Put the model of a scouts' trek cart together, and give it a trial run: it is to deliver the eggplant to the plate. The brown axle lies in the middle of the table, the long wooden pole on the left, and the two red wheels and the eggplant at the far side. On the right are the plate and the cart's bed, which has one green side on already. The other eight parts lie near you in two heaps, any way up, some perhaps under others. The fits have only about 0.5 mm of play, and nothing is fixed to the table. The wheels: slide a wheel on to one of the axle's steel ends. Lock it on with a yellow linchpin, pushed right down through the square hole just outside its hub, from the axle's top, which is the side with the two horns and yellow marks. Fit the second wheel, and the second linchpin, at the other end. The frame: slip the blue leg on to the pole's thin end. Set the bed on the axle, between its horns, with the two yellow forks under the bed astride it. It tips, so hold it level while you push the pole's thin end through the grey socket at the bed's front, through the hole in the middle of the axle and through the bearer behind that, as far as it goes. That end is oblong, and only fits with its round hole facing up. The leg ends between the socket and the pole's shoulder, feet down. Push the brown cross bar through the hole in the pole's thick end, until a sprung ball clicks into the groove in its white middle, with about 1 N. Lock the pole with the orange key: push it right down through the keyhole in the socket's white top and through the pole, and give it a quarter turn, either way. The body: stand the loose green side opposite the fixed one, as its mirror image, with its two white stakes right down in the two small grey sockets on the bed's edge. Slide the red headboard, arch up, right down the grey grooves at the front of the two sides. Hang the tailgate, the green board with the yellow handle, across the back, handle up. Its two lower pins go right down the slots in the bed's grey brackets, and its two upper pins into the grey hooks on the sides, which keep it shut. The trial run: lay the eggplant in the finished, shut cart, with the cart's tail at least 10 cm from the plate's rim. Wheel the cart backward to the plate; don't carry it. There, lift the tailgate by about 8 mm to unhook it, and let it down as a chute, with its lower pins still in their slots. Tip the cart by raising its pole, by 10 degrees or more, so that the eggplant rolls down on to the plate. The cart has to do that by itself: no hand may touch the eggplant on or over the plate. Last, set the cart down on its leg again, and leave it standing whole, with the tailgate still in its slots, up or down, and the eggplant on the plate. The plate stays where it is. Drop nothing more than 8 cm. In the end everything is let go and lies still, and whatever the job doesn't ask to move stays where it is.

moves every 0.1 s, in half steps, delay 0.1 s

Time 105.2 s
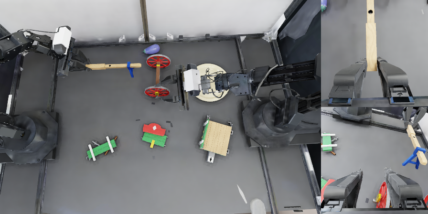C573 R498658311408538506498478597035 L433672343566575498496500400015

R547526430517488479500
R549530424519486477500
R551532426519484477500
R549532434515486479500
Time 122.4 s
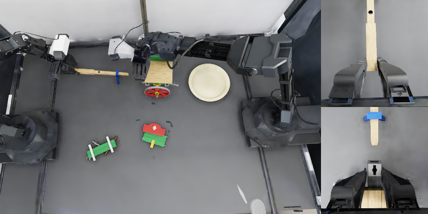C573 R475682343476597506510497599022 L417683346548588498497500400015

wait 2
R502506502
R500510500498502498490
R498510500
R500512502
R498508502
R496508502
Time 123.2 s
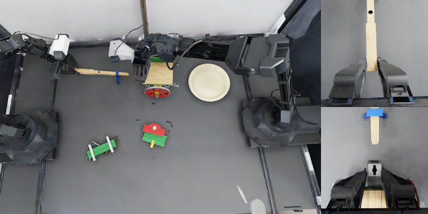C573 R475684343478597505510497599022 L417683346548588498497500400015

R496510502
R498512500
R500508502500500504490
R498506502500500506490
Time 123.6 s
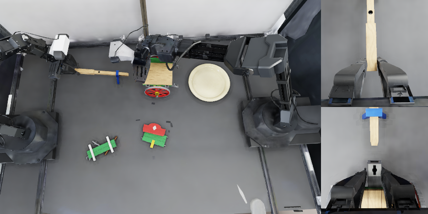C573 R475686343477597505510497599022 L417683346548588498497500400015

R498502502502500508490
R500496504502502510490
R498492504501502512490
R498490506499502512490
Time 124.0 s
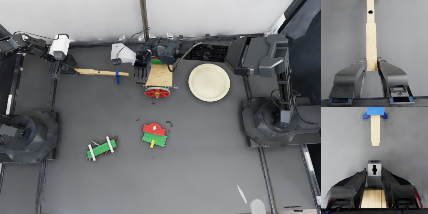C573 R475688343474596506510497599022 L417683346548588498497500400015

R500490506499502512490
R500490504501502512490
R500492504500502508490
R502496504
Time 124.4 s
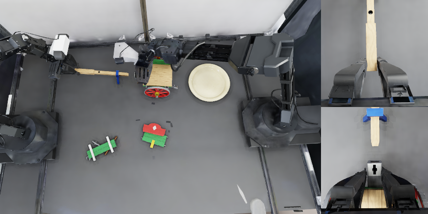C573 R474687343469595506510497599022 L417683346548588498497500400015

R502494504
R502494502
R502494504
R500494504
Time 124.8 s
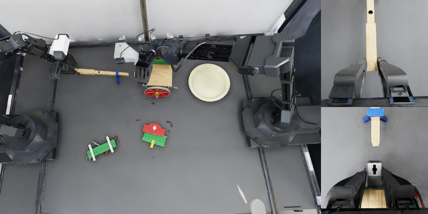C573 R475687343468595506510497599022 L417683346548588498497500400015

R500494502
R500496502
hold
R500496502
R498496502
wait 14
R500498500502500504490
R500498500502500508490
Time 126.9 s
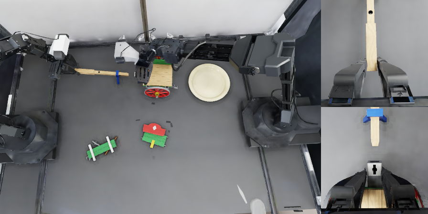C573 R474686343467594506511498599022 L417683346548588498497500400015

R502500500502502510490
R504506500500502510490
R504506500500502508490
R504508498
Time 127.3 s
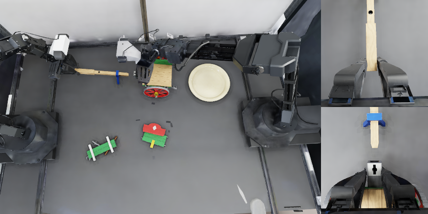C573 R474685343461592507511497599022 L417683346548588498497500400015

R504508498
R504510498
R504510498
R506510498
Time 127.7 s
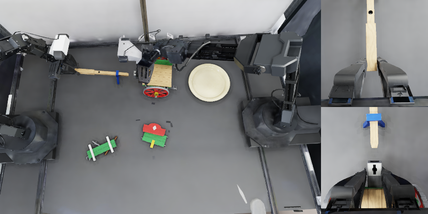C573 R474685343460591507512498599022 L417683346548588498497500400015

R504508498
R502510498
R502508498
R502508498
R502508498
R500506498
hold
hold
R500504498
R500504498
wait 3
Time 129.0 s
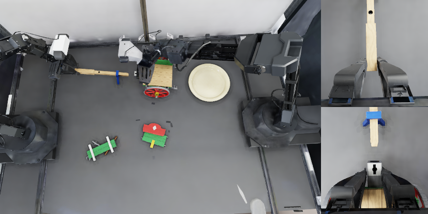C573 R475685343460591507512498599022 L417683346548588498497500400015

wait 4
L508500498
L514502499
L518504497502502498490
L522504497
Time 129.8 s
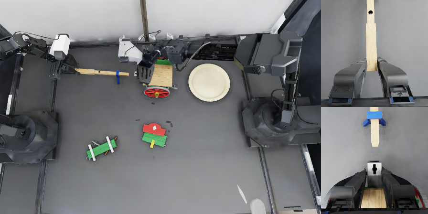C573 R475686343460592507512498599022 L418683346548587499497500400015

L522504497
L520506495
L516506495
L512504499
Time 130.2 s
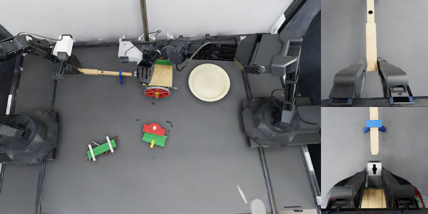C573 R475686343460592507512498599022 L421684346549587500496501400015

L506504500
L504502500
L504502498
L504502498
L504502498
hold
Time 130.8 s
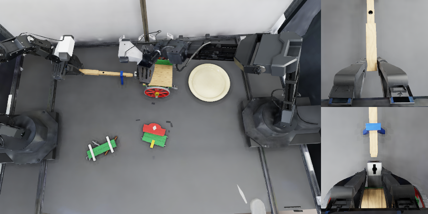C573 R475686343460592507512498599022 L422684345549587499496501400015

hold
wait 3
L500494504502500498490
L500488504504500496490
L502486504506500496490
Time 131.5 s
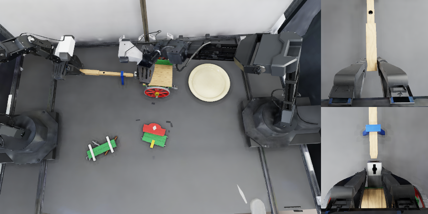C573 R475686343460592507512498599022 L422684345549587499497501400015

L504484506
L506486504
L504496500500502502490
L502502500
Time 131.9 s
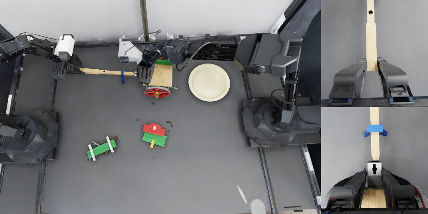C573 R475686343460592507512498599022 L423683346550586500497502400015

L500506500498502502490
L500506500
L500504500
L502500500
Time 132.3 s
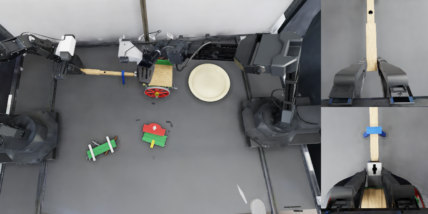C573 R475686343460592507512498599022 L423684346550587499497501400015

L504500500
L510500500
L514500501
L516500501
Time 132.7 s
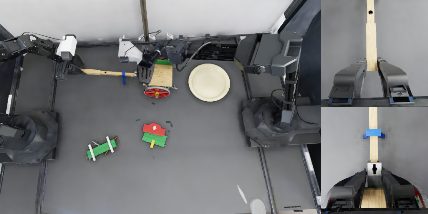C573 R475686343460592507512498599022 L425684345549587499496500400015

L516500503
L514500501
L516498501
L518500501
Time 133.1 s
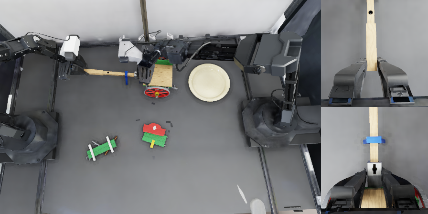C573 R475686343460592507512498599022 L427684345549587499496500400015

L516500501
L516500501
L516500501
L514500503
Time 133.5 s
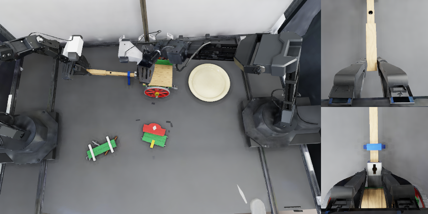C573 R475686343460592507512498599022 L430684345549587499496500400015

L516500501
L516500499
L516500501
L516500501
